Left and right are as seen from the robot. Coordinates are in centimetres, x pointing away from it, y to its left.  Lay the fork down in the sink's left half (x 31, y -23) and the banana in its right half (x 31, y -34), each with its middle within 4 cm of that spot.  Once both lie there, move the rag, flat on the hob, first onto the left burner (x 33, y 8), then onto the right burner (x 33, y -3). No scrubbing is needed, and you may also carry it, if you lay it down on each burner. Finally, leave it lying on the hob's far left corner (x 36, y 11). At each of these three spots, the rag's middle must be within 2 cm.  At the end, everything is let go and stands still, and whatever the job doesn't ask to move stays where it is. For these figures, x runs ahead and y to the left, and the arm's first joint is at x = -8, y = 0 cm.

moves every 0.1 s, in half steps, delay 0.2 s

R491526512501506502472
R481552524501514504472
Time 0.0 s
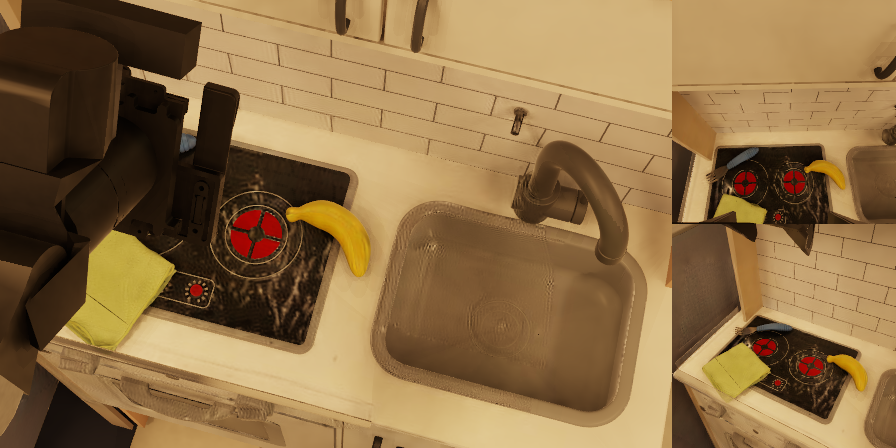C569 R467658322520566572596500473074

R471578532500518506484
R478572521496518507506
R485576525498522508500
R488580532500524506500
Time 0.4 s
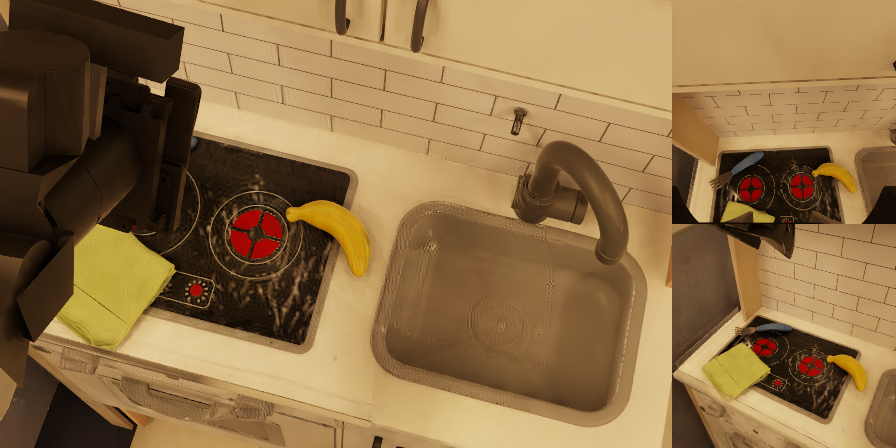C569 R463663325522565573595502470046

R480596536498526508500
R483582527496520507500
R485580527498522508500
R484578529500526506500
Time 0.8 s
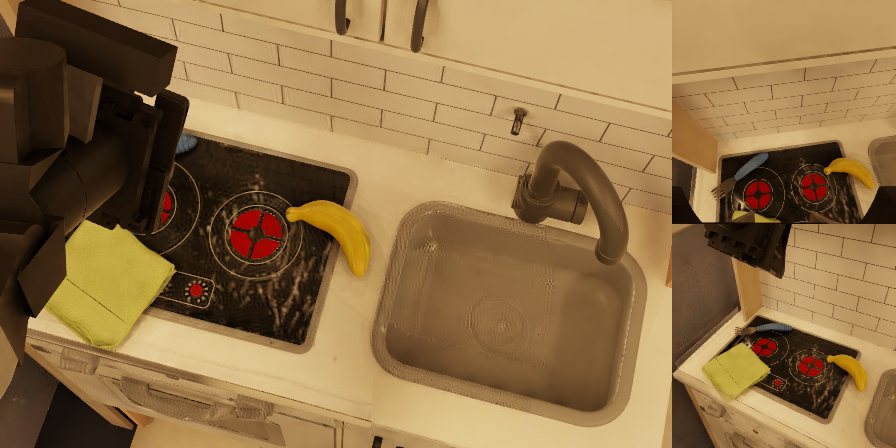C569 R460673330526566571592504462044

R477592533500526506500
R482582522497520505500
R485582519498522506500
R486580523500526506500
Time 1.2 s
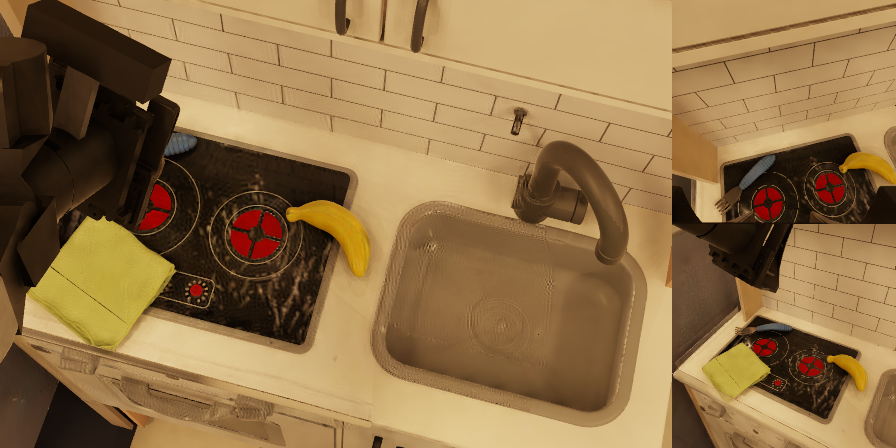C569 R456683335530566569589507454044

R477594531500526506500
R481584518497520505500
R484584514497522505500
R483580518500524506500
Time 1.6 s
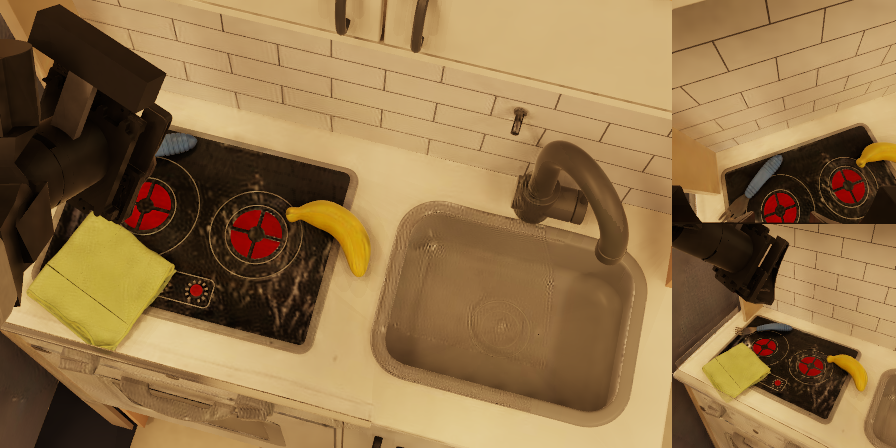C569 R453693340535566566584510446044

R479588524500524506500
R481578516498520506500
R486566513499518504500
R490550516503518505500
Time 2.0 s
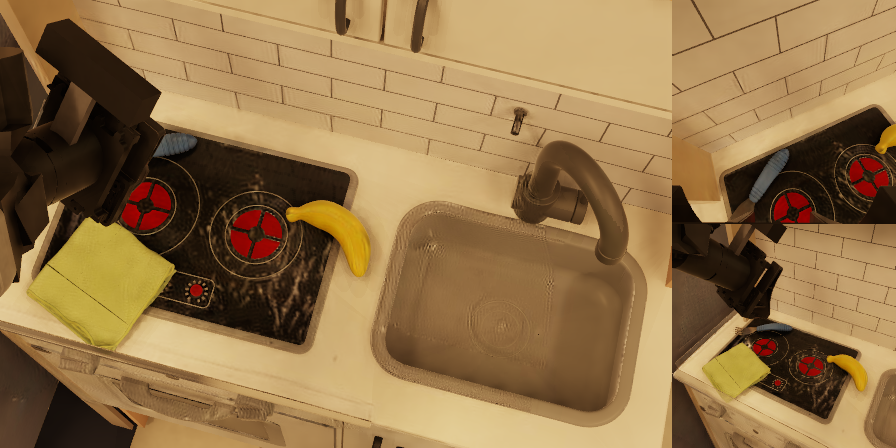C569 R449704343539568562578511439044

R489548518501516502500
R488544515501514502500
R488538513501512502500
R491532510501510502500
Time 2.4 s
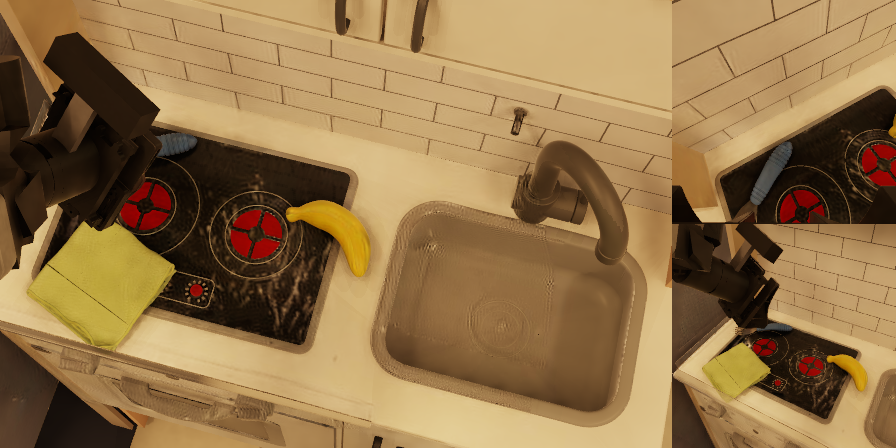C569 R448711345542568560574513433044

R494530509499510502500
R494530507498508501500
R493532504498508501500
R493536502498506501500
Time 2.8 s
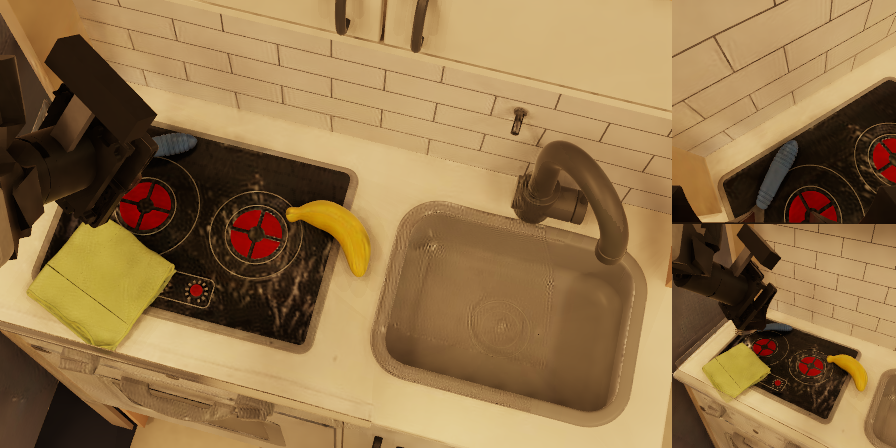C569 R446713347544568559570515431044

R494532498496506499500
R497528497
R497520497
R499518498
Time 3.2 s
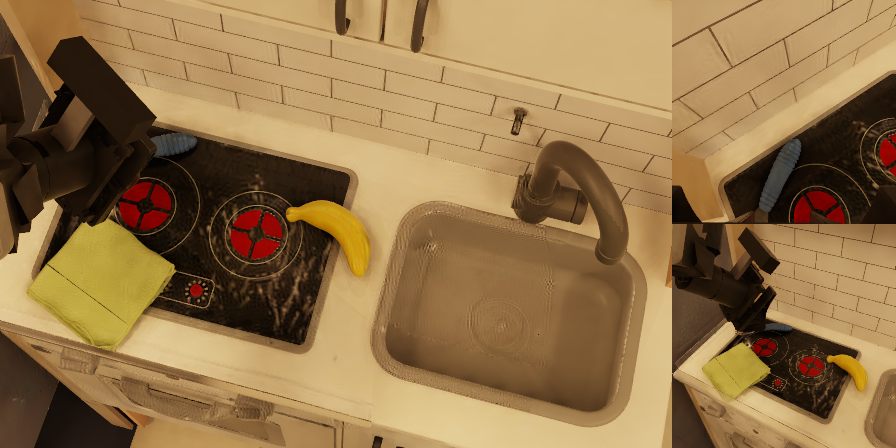C569 R446716348544568558569516429044

R499520496
R498522493
R498520491
R500512494
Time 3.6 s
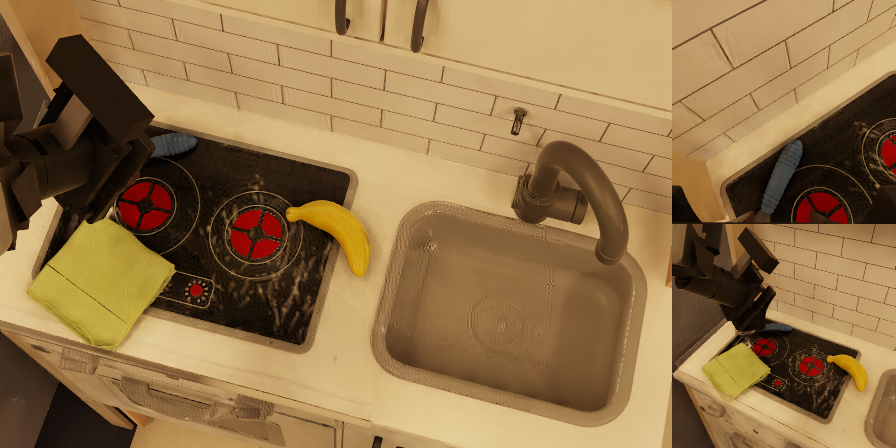C569 R445716349545568558568516429044

R501506496
R501504496
R501504496
R501504496
R501502496
R501502498
R501502498
R501502496
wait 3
R507514512
R510524523500498500500
R511526528
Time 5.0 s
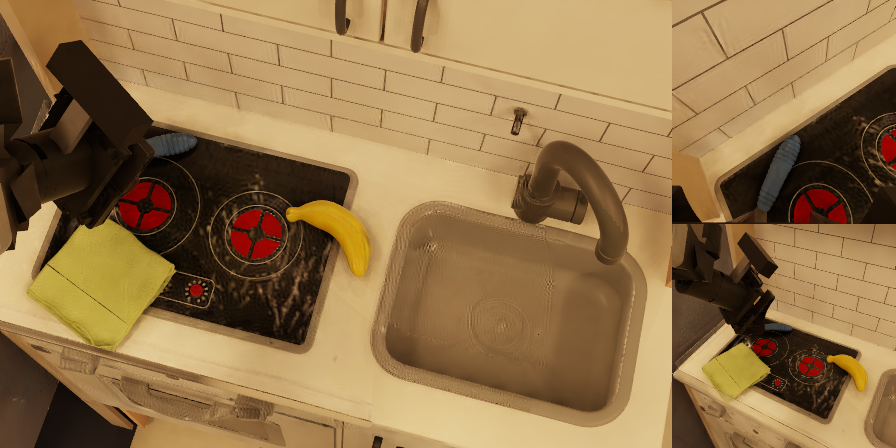C569 R445718348546568557568514428044

R511516536504496501500
R512504540508496502500
R511498544510496503500
R505496534510496503500
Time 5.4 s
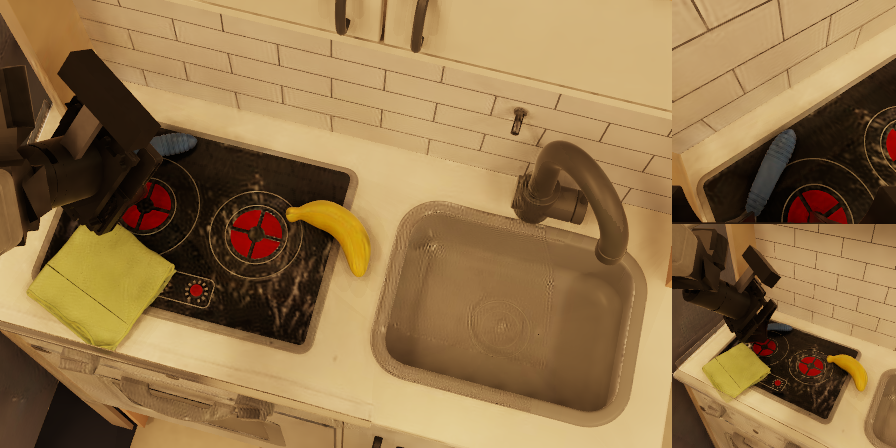C569 R446724349546570554568511428044

R505498528507496504500
R506504524505496503500
R508508525
R510512523
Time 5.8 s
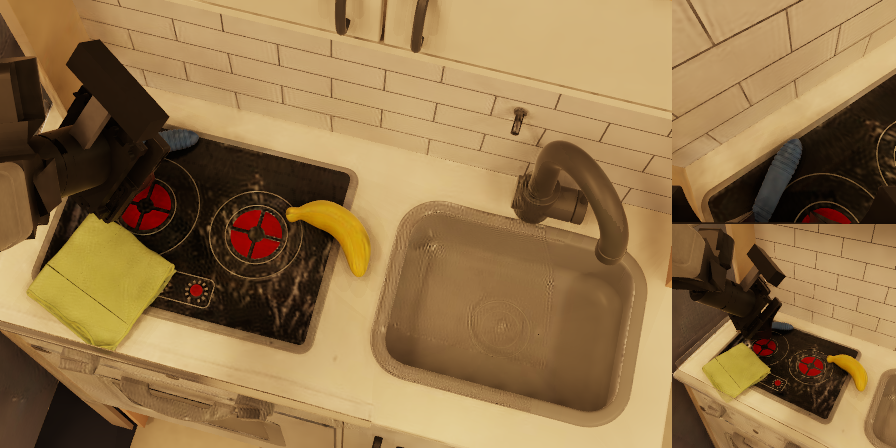C569 R447724352546569556568513428044

R510514519
R505514512
R505514505
R502512501496496501500
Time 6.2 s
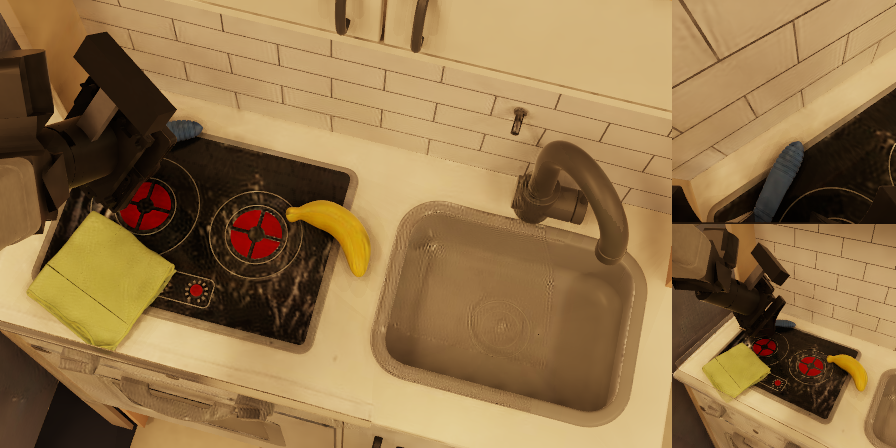C569 R448725356546567558568516428044

R502512499496496501500
R502512499496496501500
R502512499496496501500
R503512497496496501500
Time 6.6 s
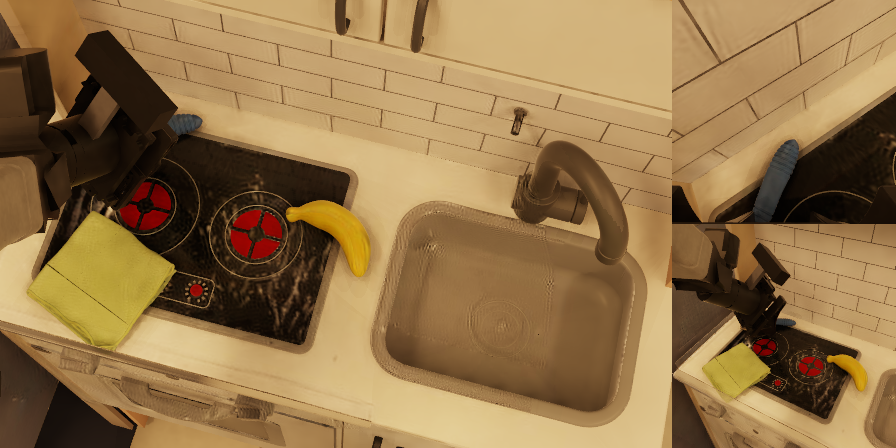C569 R449725356546567559568516429044

R502512494494498500500
R502510492
R502510492
R501510490
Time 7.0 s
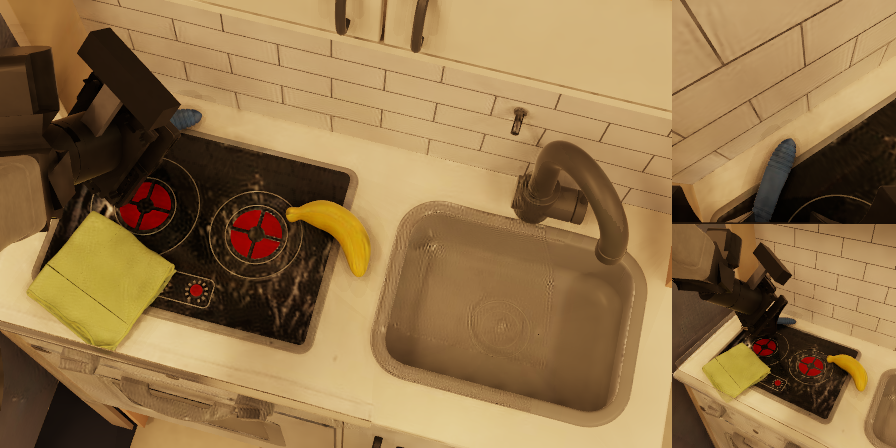C569 R449725357545567559569517430044

R501510490
R501510490
R497488487499498498500
R495468486502496494500
R487454480510490484500
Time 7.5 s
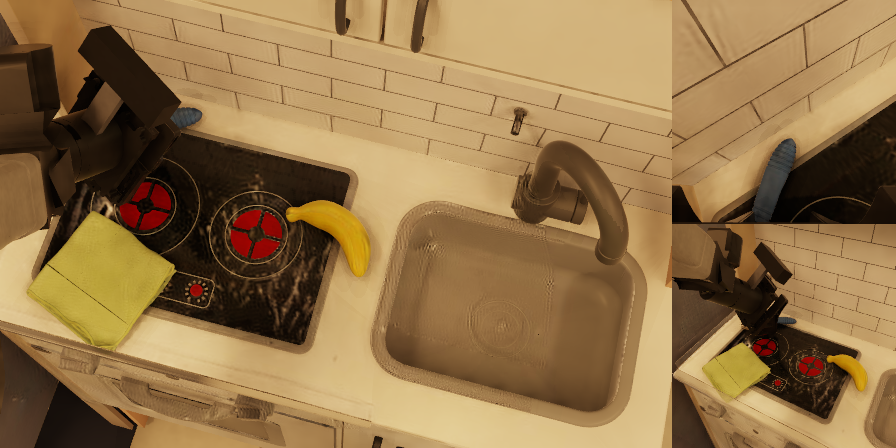C569 R449725357545567559569516430044

R476442473519484476500
R482444483520488478500
R483440510522492487500
R491434533526498494500
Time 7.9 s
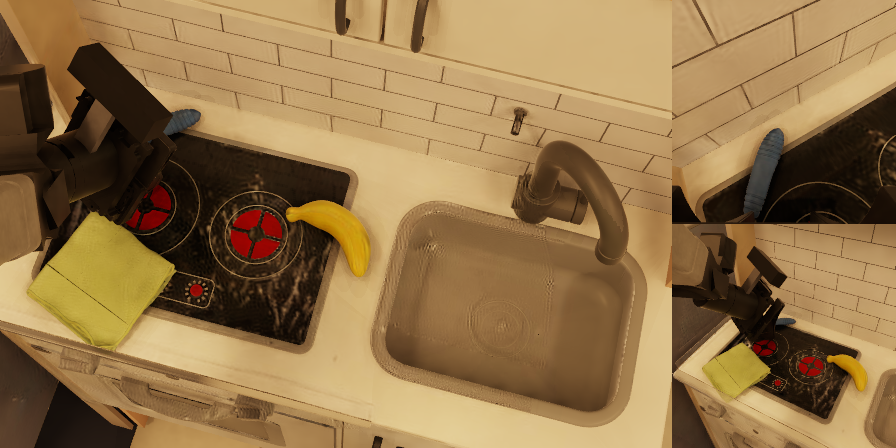C569 R448726351546566560573510433045

R495434534526500496500
R495436534527502499500
R495436534527502499500
R495440534525502500500
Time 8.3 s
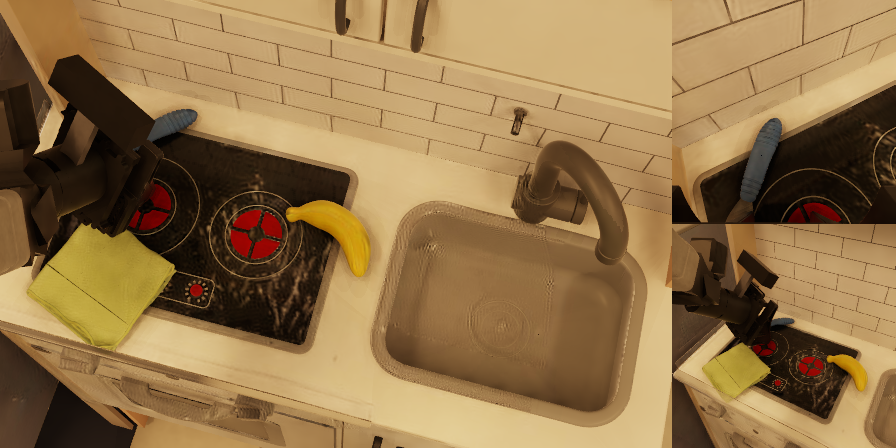C569 R447726349546565561576507435045

R494452530521502499500
R495472517512502501500
R498492508
hold
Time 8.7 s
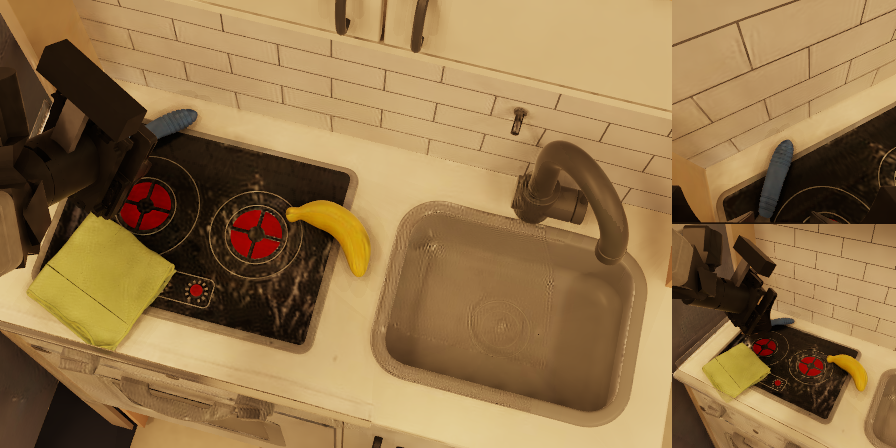C569 R447719353547558567576513436045

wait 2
R507514512498496499500
R515524522495494497500
R511524521495494497500
R514534526492492498500
R515542522490490497500
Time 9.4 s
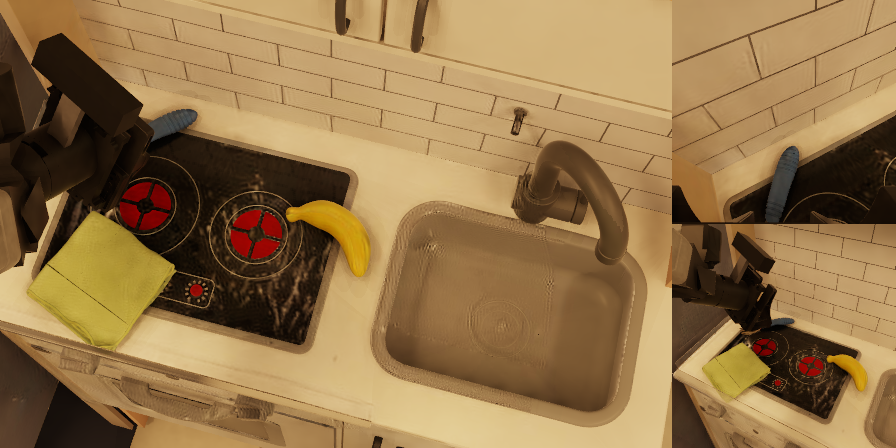C569 R447718355547557568576513437045

R517544523490490497500
R511538515492490498500
R507534514492490498500
R506530516494492498500
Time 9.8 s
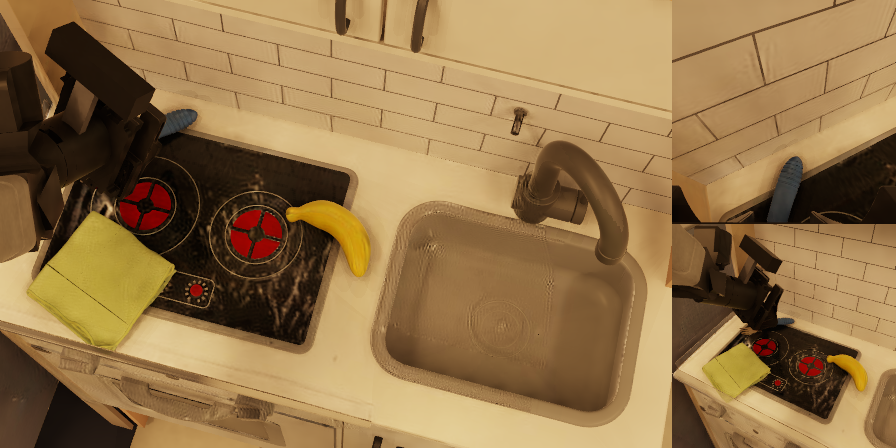C569 R449721359546557568578510438045

R508532519494492500500
R511534515492492500500
R511534513492492500500
R510534511492492498500
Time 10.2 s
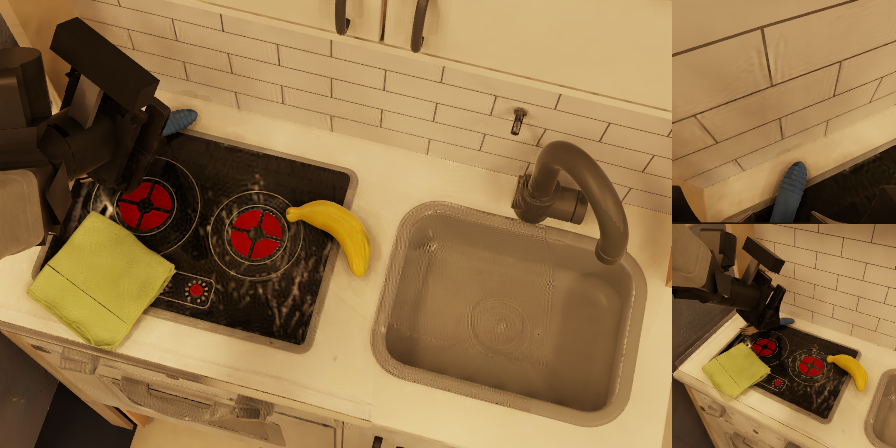C569 R450722361545558568580509440045

R504532507494494500500
R503528505494496500500
R503526503494496500500
R503524503496496501500
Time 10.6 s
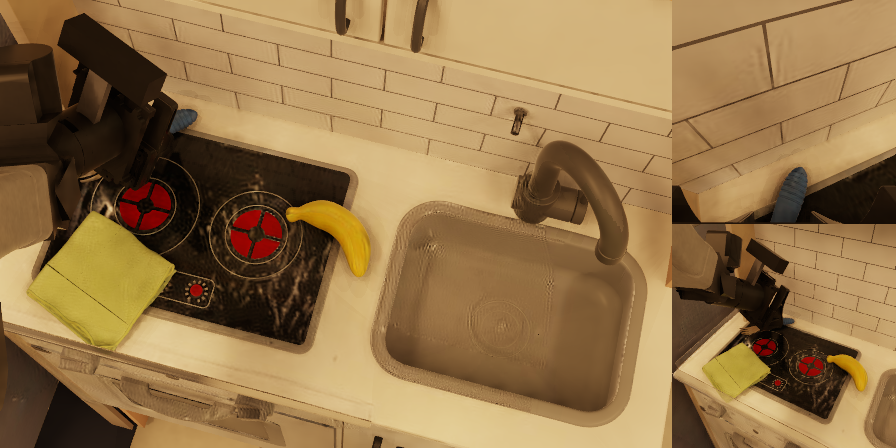C569 R451724362544558568581508441045

R504524501494496500500
R504526501494496500500
R502524499494498500500
R501514498
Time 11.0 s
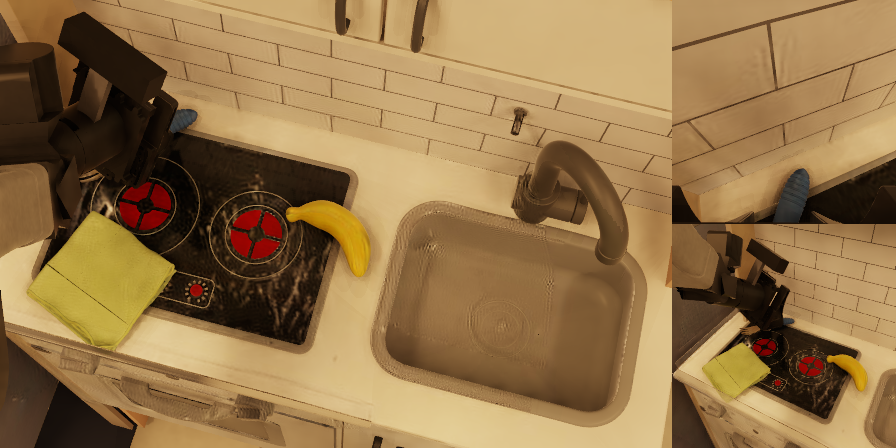C569 R451725362544558568581507442045

R500506500
R501506498
R501504498
R501504498
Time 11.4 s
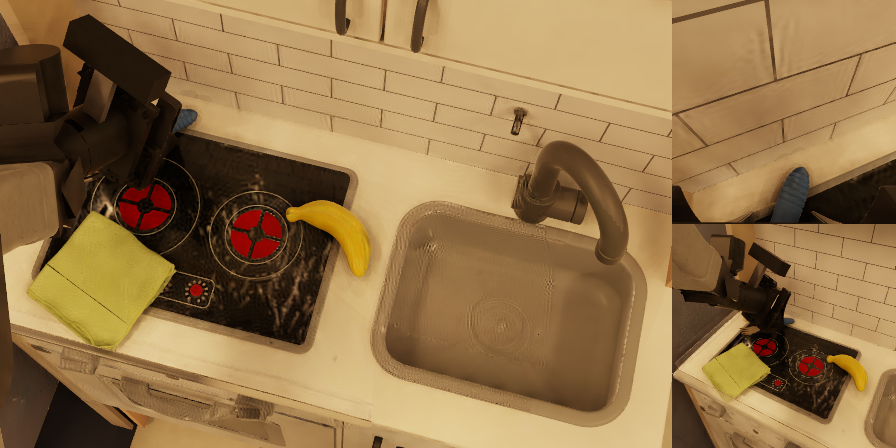C569 R451726363543559568582507443045

R501504496
R501504496
R501504496
R501504496
R501504496
R501504496
R501504496500500500495
R501504496500500500495
R499504496500500500490
R497504497499500502490
R499504496499500502495
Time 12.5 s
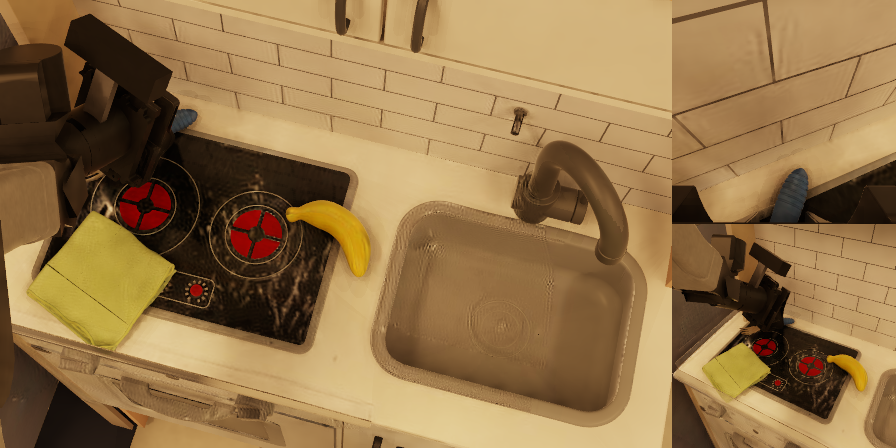C569 R452726363543559568582506442037

R497504497499500502490
R499502496498500499490
R499502496498500499490
R499504496498500499491
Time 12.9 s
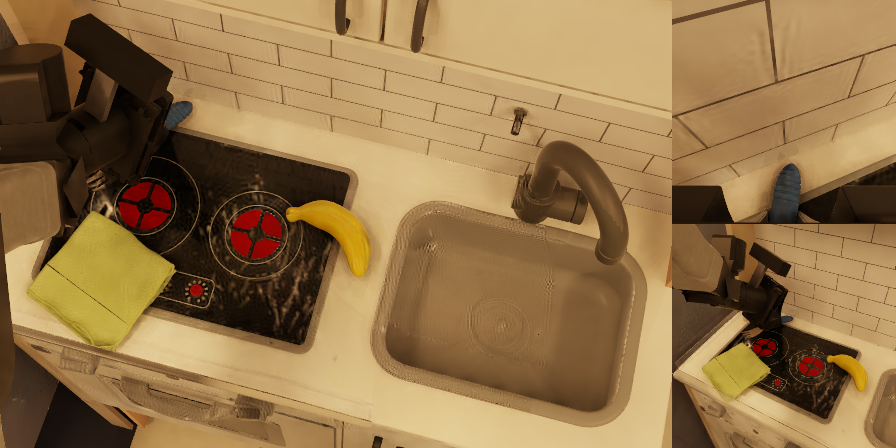C569 R452726363543559568582507443021

R499504496498500499495
R499504496498500499492
R500504494498500499495
R499504496498500499495
